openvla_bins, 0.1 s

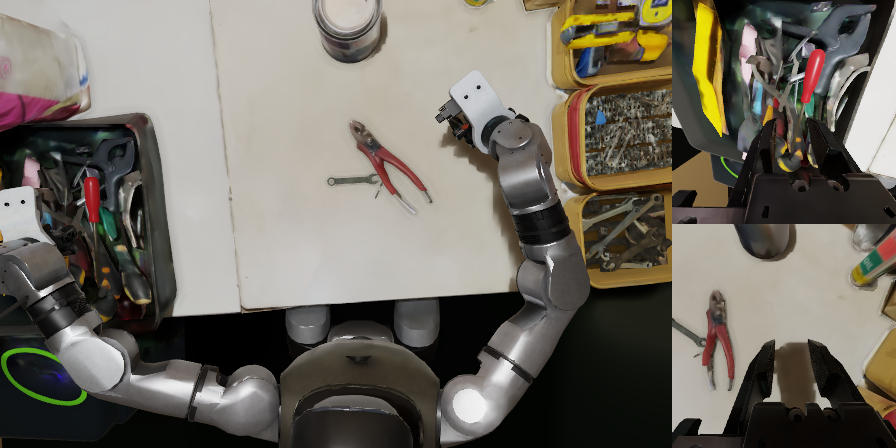R 198 -182 739, -24 -52 82, 78 -61 -15, 35. L -435 11 737, -17 -24 95, 97 -19 12, 32. Camera 874, -6 9 -99

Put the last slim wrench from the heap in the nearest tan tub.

118 131 132 125 129 114 110 128 128 128 128 128 128 100
